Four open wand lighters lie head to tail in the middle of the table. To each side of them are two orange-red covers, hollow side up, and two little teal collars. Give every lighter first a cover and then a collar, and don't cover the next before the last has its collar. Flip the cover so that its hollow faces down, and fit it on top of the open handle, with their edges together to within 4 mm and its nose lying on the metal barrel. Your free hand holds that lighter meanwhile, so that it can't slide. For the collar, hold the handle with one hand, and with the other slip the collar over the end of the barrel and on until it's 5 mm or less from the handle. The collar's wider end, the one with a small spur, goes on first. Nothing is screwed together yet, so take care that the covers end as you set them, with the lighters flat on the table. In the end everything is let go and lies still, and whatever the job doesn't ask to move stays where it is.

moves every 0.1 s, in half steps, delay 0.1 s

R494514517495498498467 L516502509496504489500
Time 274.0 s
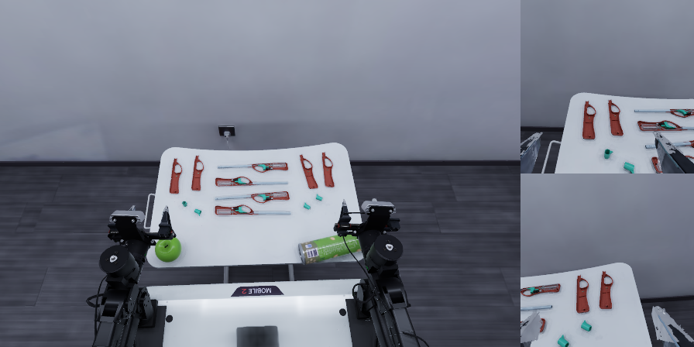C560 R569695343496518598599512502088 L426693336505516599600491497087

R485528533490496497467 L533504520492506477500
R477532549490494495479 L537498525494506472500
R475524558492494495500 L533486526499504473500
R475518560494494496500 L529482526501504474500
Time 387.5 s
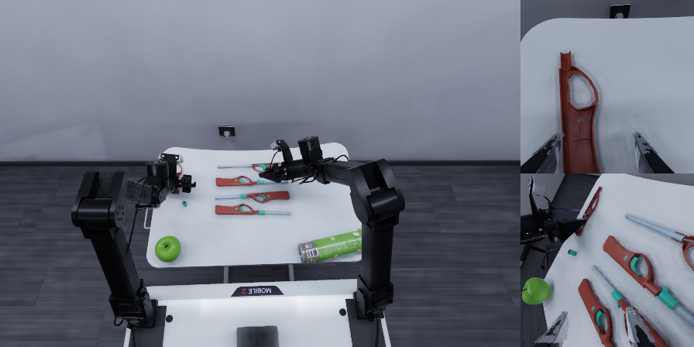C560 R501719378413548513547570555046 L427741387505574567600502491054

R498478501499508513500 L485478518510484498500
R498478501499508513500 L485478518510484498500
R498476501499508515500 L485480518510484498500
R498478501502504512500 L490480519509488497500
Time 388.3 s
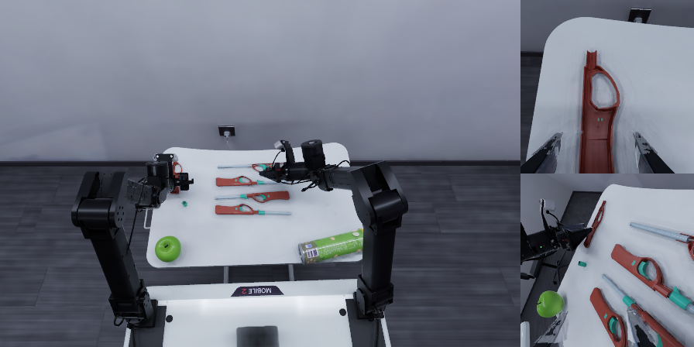C560 R501716377411541519545576547046 L423741387496574568600502504054

R499488503 L502480518510500498500
R499490503 L503484514508500497500
R501494502 L502488510
R500496500 L502492506
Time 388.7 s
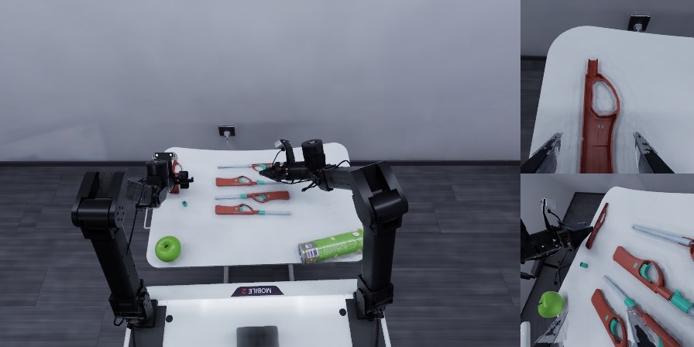C560 R501715377410540519544576549046 L423740389496572570600501505054

L501494504
hold
hold
hold
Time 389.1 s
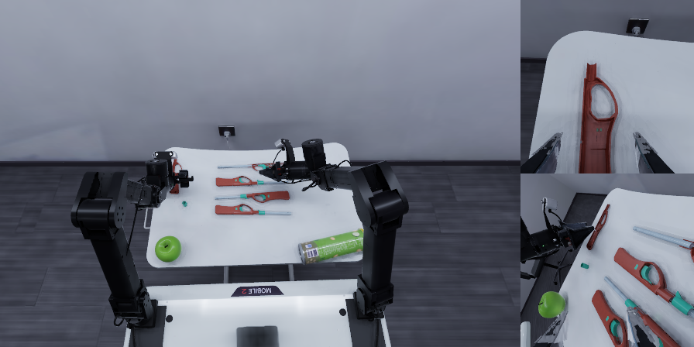C560 R501715378410539519543575549046 L423739389496571571600501504054

hold
R501494497493510509500 L499514515
R500486496487520517500 L498530530
R499476498482528526500 L499540532
R499472503483532528500 L499540526
R501470504481532530500 L499530522
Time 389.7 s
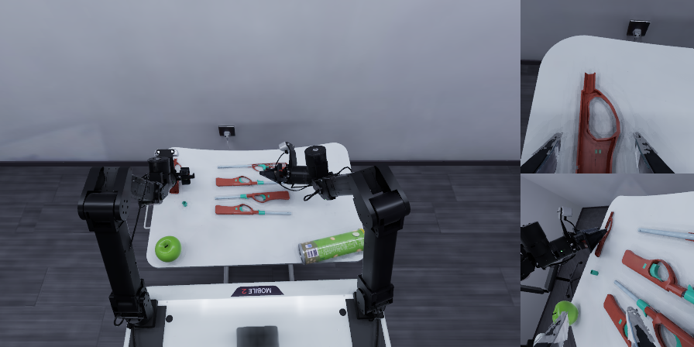C560 R501713376409531526539583539046 L423743395496570571600500505054

R502470506481534530500 L499524515
R502470506479534531500 L498516507
R504470505479534531500 L500510500
R506470504479534531500 L499508498
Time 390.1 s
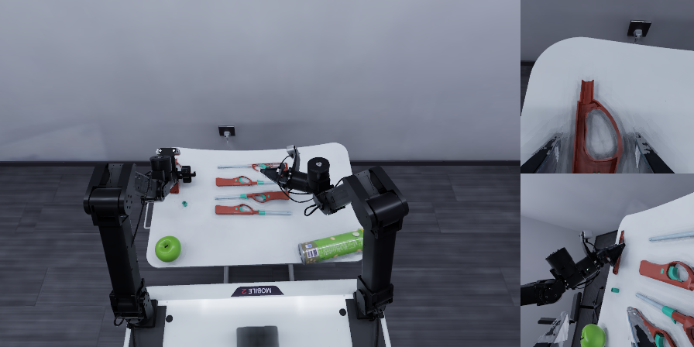C560 R501709375410519540530593522046 L423746398496570571600500505054

R506472504481534530500 L500508496
R506472504481534530500 L500508496498500501470
R506472504479536531500 L500508496498500501470
R508472504479534531500 L500486496498500501482
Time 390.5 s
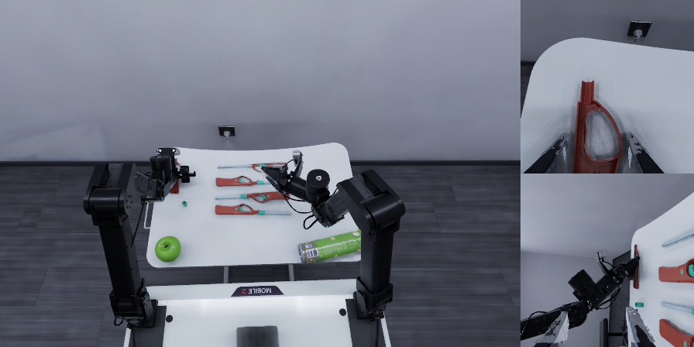C560 R501705374417510555516599506046 L423746398496570571600500505040

R508472504481534530500 L500464496498500501490
R508482505489524521500 L518442496498500490490
R507492508495512510500 L535432498499500479490
R507498508498506505500 L535454496499500479490
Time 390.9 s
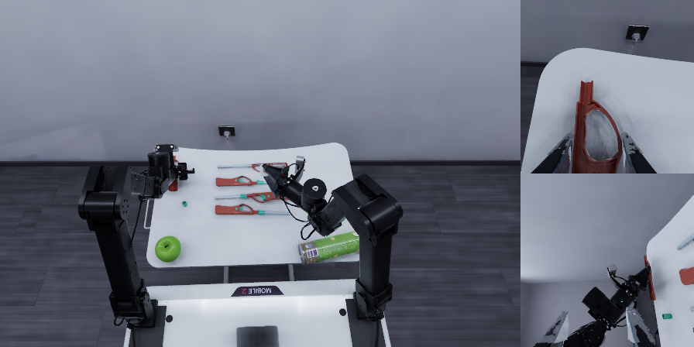C560 R502701373425504566502600496046 L424739397498570571600497505036

R505502507 L545468496499500473490
R504502505 L555474493498500467490
R504502505 L568466494499500458490
R503502503 L571464495501500457490
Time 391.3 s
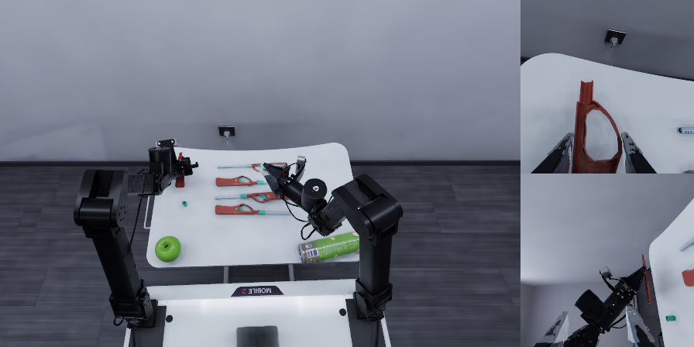C560 R502700374426503567500600495046 L433732397511569571598479505036

R501502504 L568468494499498456490
L571466495499498456490
L570460498501500455490
L570460498503500456490
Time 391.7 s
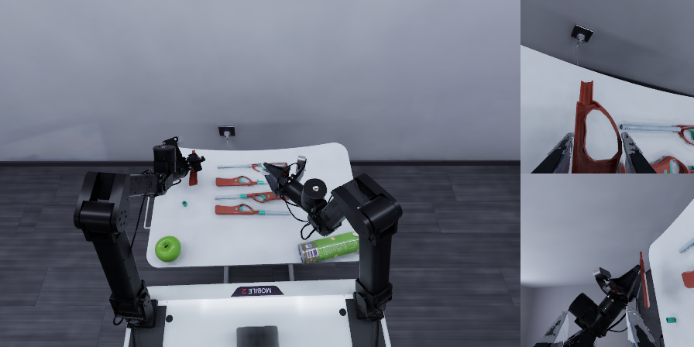C560 R502701374426504568500600495046 L445727397528565571589454506036

L570460498503500456490
L570460498501498457490
L570458498501498455490
L568458499502500454490
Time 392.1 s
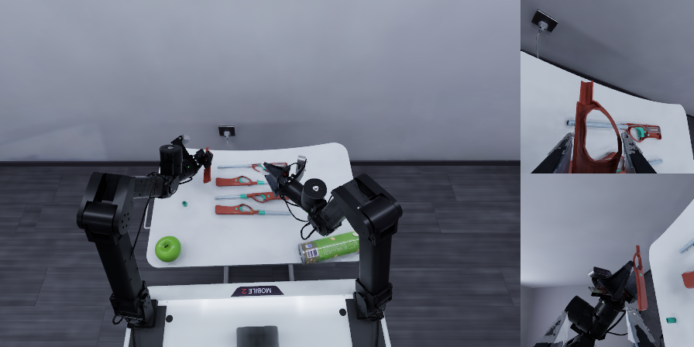C560 R502701374426504568500600495046 L457721396543555572573433507036

L568456499502500454490
L568460499502500454490
L569464496501500455490
L569464496501500455490
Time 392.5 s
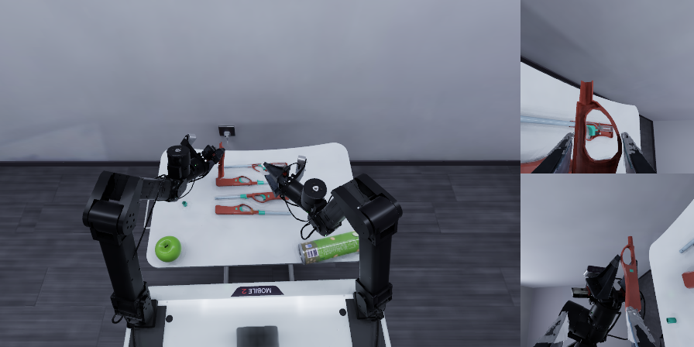C560 R502701374426503568500600495046 L470714396556540573552415506036

L567462497501500457490
L564462495501500457490
L540474498500498472490
L536474500501498474490
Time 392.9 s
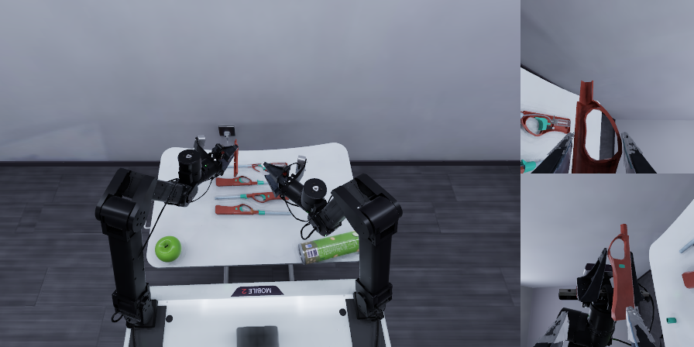C560 R502701374426503568500600495046 L483708395565523572527404506036

L533474503501498474490
L539474501501498474490
L526478501502498482490
L520482501503498484490
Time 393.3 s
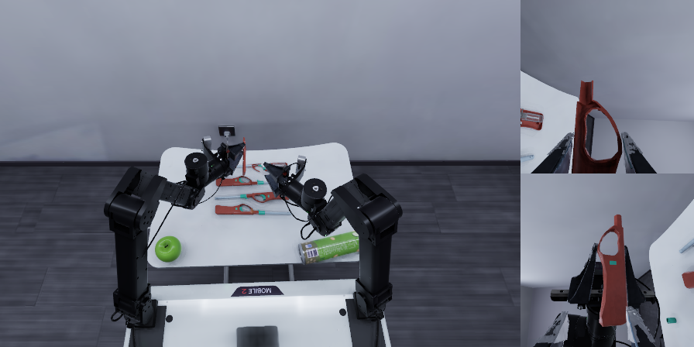C560 R502701374426503568500600495046 L488705395567515573514401507036

L518484502501498487490
L520484501501498487490
L518484502502500489490
L513486501502498489490
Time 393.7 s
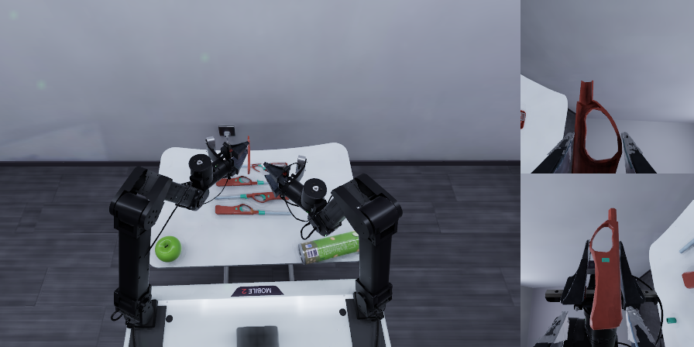C560 R502701374426503568500600495046 L491703395568510573508401507036

L513488501502498489490
L517488500502498489490
L511488500502500493490
L505490502
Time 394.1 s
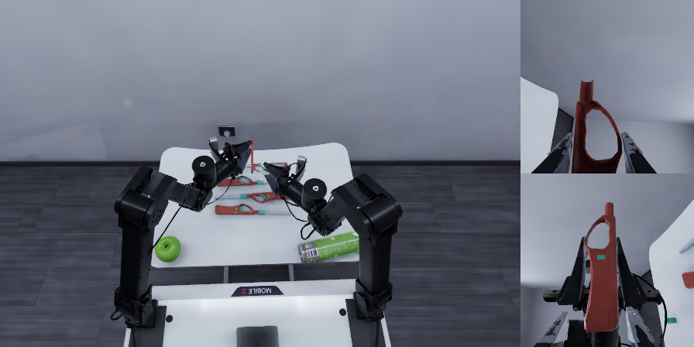C560 R502701374426503568500600495046 L494702395568506573502400507036

L501492502
L501494502
L500496500
L500496500
L500496500
hold
R485502512
R470504524500502500500
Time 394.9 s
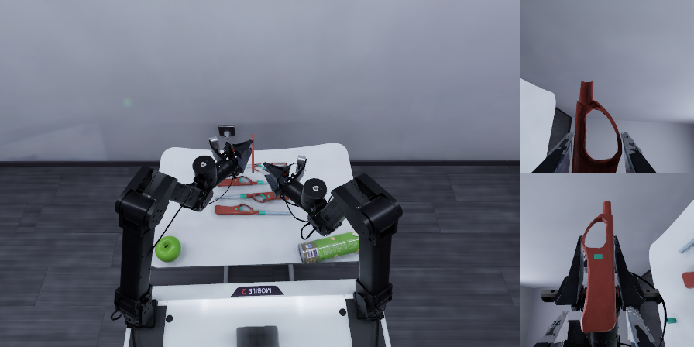C560 R502700375427503568500600495046 L494702395568505573501400506036

R465506528
R468504524
R477502519
R483502513
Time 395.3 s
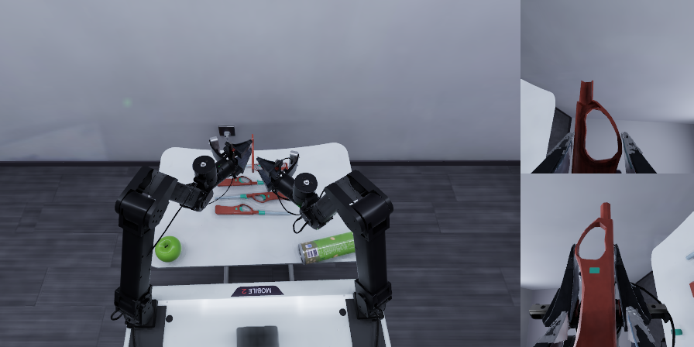C560 R497701380427503568500600495046 L494702395568505573501400506036

R491502505
R496502501
hold
hold
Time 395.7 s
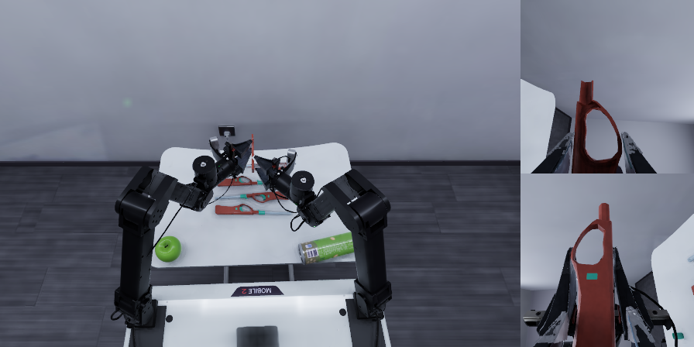C560 R495702381427504568500600495046 L494702395568505573501400506036

R497498499500500500470
R497498499500500500470
R497498499500500500482
R497502499500500500487
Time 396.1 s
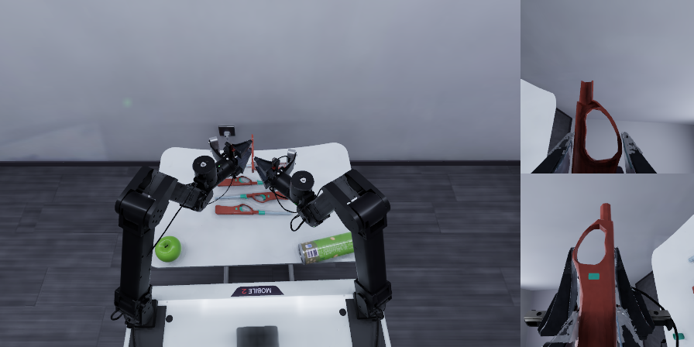C560 R495701381427503569500600495029 L494702395567505574501400506036

R499500498500500500487
R499500498500500500487
L502498499499500498520
L502498499499500498520
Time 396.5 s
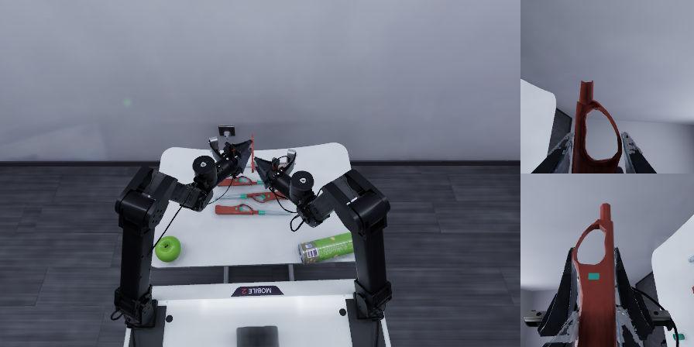C560 R495701381428504569500600495029 L494702395567505574501400506038

L502500499500500500514
hold
hold
hold
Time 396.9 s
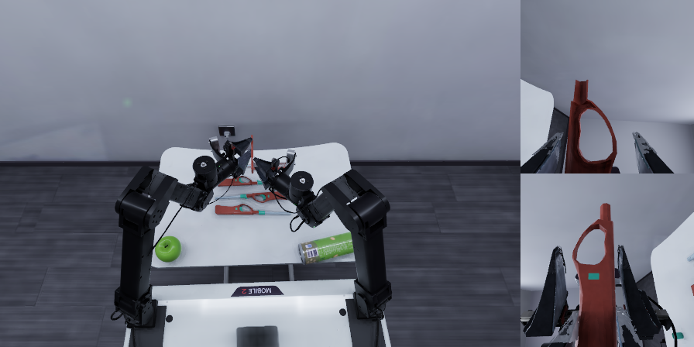C560 R495702381427504569500600494029 L494701395568504574500400506054

hold
L484502485
L467504467501500502500
R505506507510492492490 L458508466510510509500
R509514512518484485490 L459512475521518518500
R511522513526478478490 L470518488526524525500
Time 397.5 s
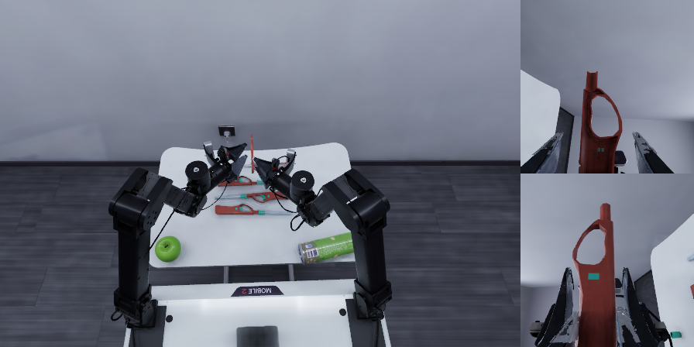C560 R495702382425504566502600497029 L488703390570505572504400504054

R511522513529474474490 L480522497527526526500
R508522510531472474490 L490530502525530527500
R509524512529474474490 L489536504525528527500
R510530509528474473490 L489538504525528527500
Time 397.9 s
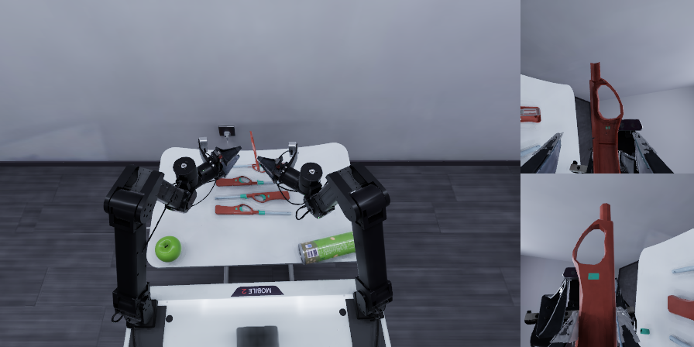C560 R498705385417504555515598516029 L484705391579505561518403485054

R510530511528472473490 L489538504524528530500
R510532511528472473490 L489536504524528530500
R510532509526472473490 L488538502523528528500
R510532509526474473490 L486540503523528528500
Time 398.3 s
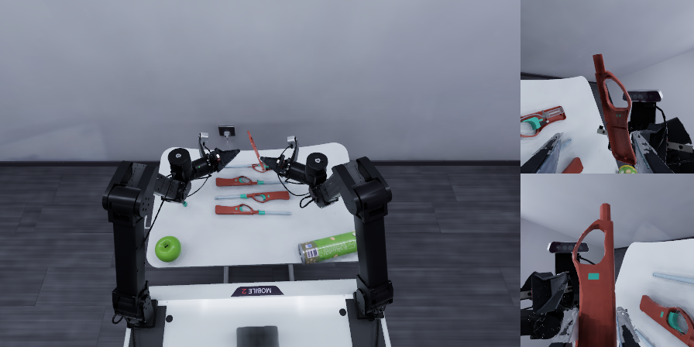C560 R500710387410509542525590536029 L482710392587510549530411466054

R512532509526474473490 L486540503523528528500
R512534509528474473490 L486540503523528528474
R514536508526472473490 L487542500523528528474
R514536508526472473490 L487542499523528528484
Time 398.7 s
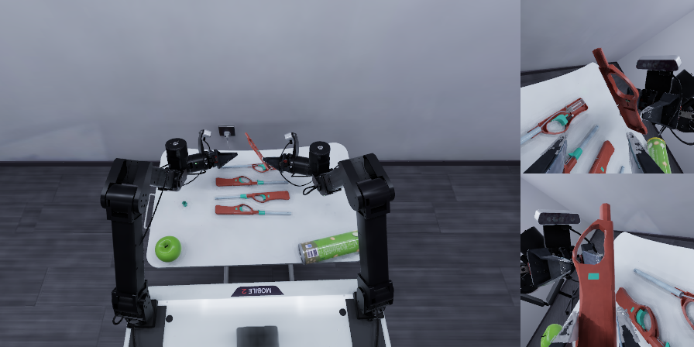C560 R503714390406517530531577556029 L479715395591519536537424447037

R514536508526472471490 L485542499523528528500
R513534506526472473490 L485540499522530526500
R514534503526470473490 L484540497520530527500
R516536503525470474490 L485540495520530527500
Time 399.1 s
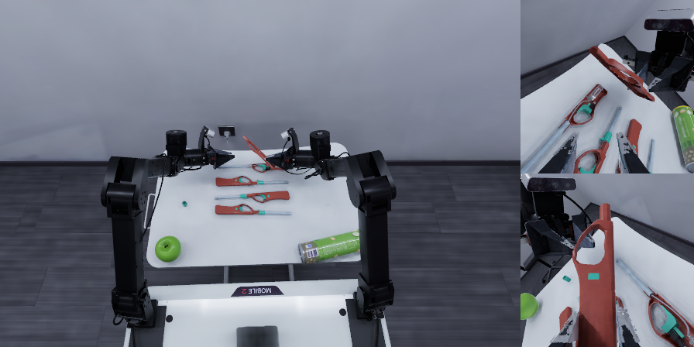C560 R505719394406529517532558575029 L476721397592532524539443427028

R515534501525470474490 L485540493520530527500
R515534499525470474490 L483540495520528527500
R515532501525472474490 L482540496520526527500
R518534502525472474490 L482540498520528527500
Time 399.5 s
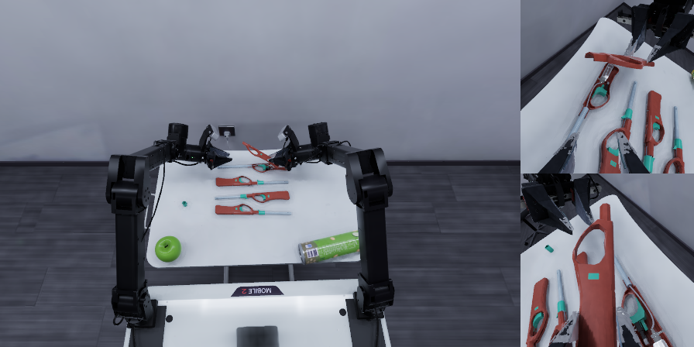C560 R508724396409540509526541587029 L474726398589543515534460415028

R518534504525472474490 L482540498520528527500
R518532502523472475490 L482538496520528527500
R518530502523474475490 L480538497520526525500
R512520498513482483490 L487526494510518516500
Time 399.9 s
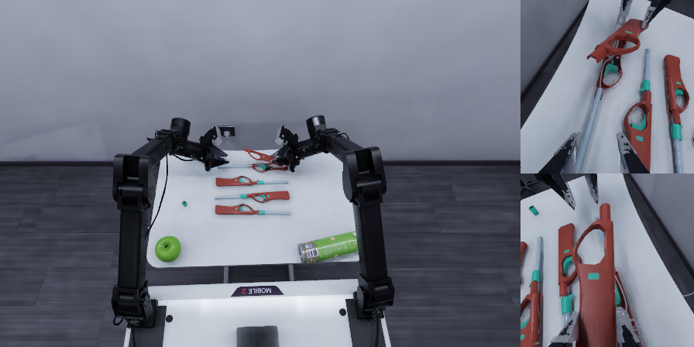C560 R511729399416555502514519597029 L470732400582557508523482404028

R511518496512484485490 L490524495509516514500
R510518498512484485490 L490522497509516514500
R511518500512484485490 L490524497510516516500
R507514495507488489490 L495518491503510509500
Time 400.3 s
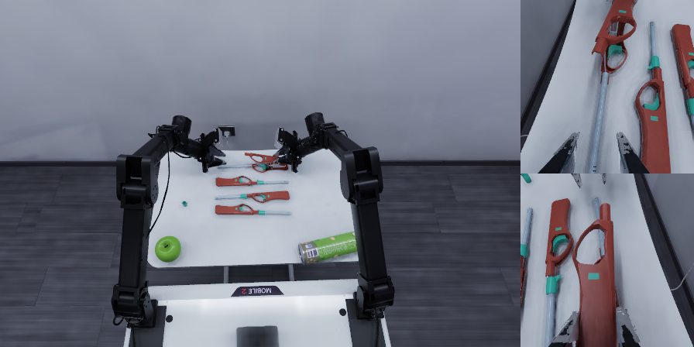C560 R513732401421561501508509599029 L468734401577563507515492402028

R506512493505488490490 L495518491503510508500
R507512495507488489490 L496518495503512509500
R508514497508486486490 L494522496507512512500
R505514496508486486490 L493520494504512511500
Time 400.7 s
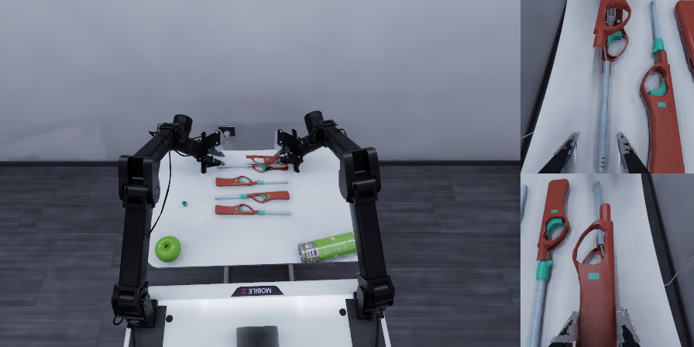C560 R514734402425566500501501600029 L467737402573568506509499400028

R504510492502492493490 L497516492500508506500
R500506489 L498510490
R500502489 L500508489
R500502489 L501508491
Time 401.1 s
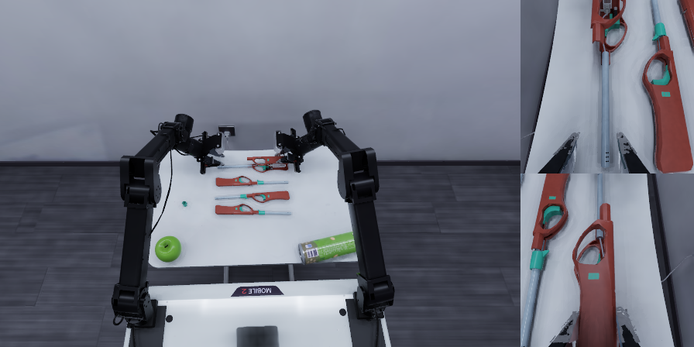C560 R515735402428569500497497600029 L466738402570571505505503400028

R500502489 L503506490
R498502490 L501506491
R499502492 L501506491
R500500494 L502504495
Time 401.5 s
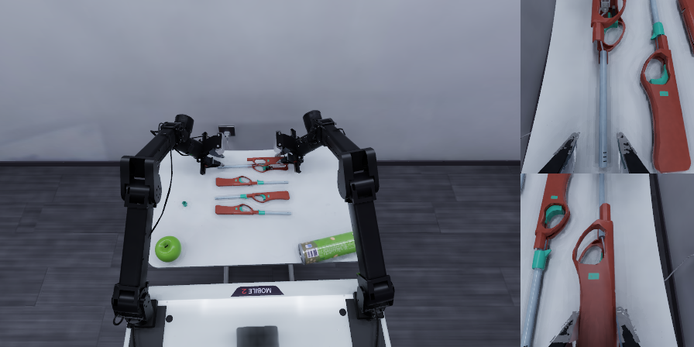C560 R515735402428570499497498600029 L466739401570571504505501400028

R499500496
hold
hold
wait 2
R497502499 L515514499
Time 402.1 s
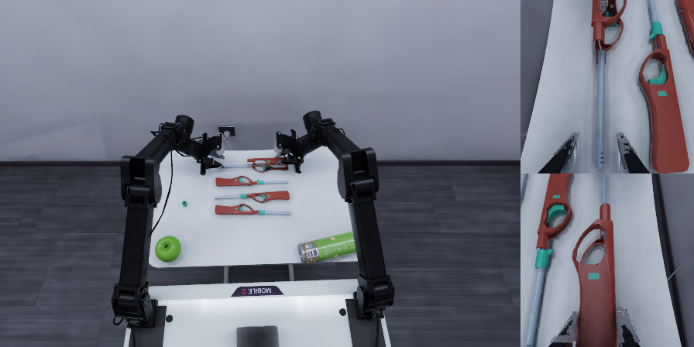C560 R515736401428570498497499600029 L466739401570571503504500400028

L528526500
R500502500 L526526501
R501504502 L522522502
R501504502 L515516505
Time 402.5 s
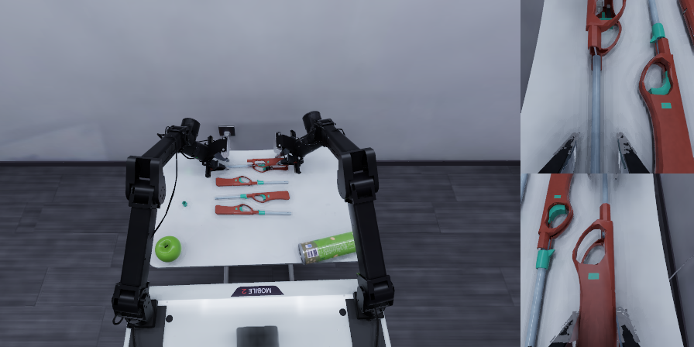C560 R515736401428570498497499600029 L471743400571571502503500400028

R501504502 L515518505
L512514504
R501502502 L508512505
R501504502 L507510506
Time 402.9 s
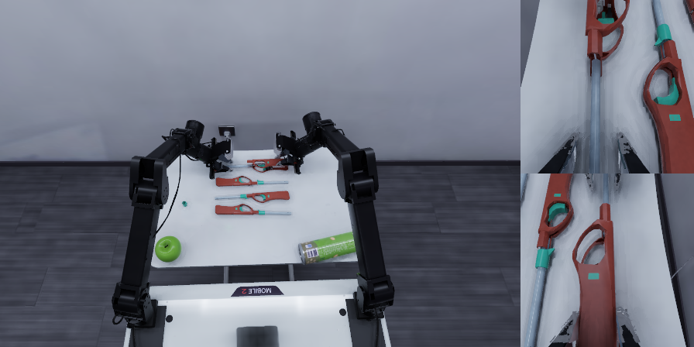C560 R515737401428570498496500600029 L474746400571570502504499400028

R501504502 L505508507
R500506504502500499490 L502504506
R500508504 L500502506
R501510502 L498500505
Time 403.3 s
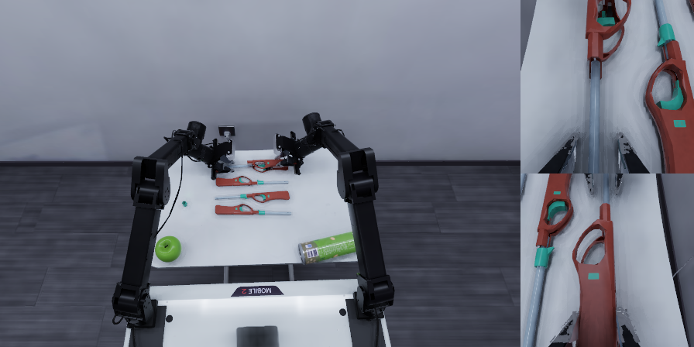C560 R515738400428570497496500600029 L475747400571570502504499400028

R501508504 L498500505
R501504504 L498500505503498501478
R501502504 L498500505503498501478
L497500503503500501489
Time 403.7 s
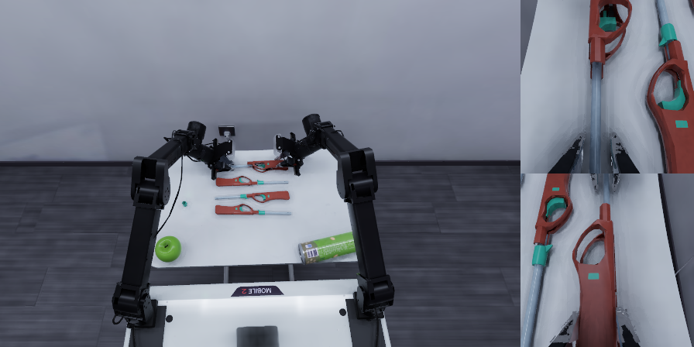C560 R515739400428570498496500600029 L475747401571570503504500400008

hold
hold
hold
hold
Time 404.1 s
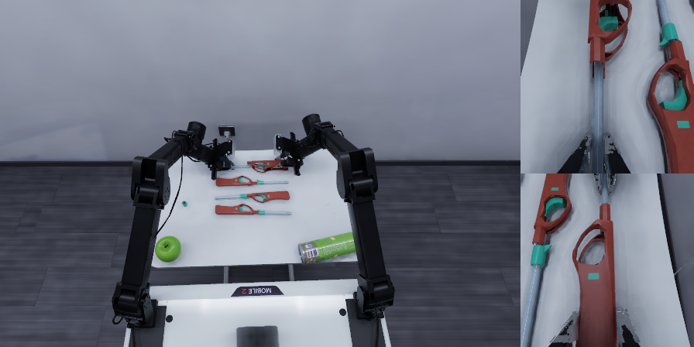C560 R515739401428569498496499600029 L475747401571570503504500400008

hold
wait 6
R500510500
R499518498
R499516498
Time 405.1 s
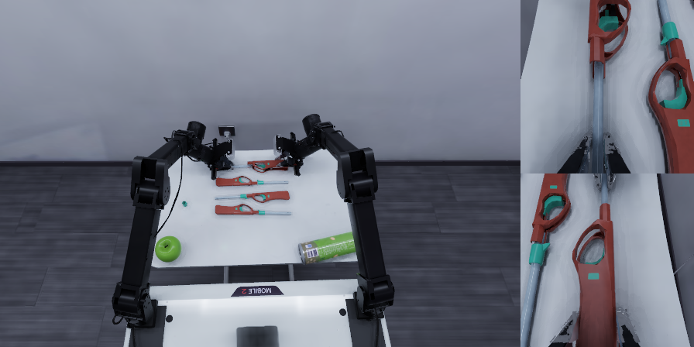C560 R515741401428570498496499600029 L475747401571571503504500400008

R500512500
R499510503
R498510501
R498508501
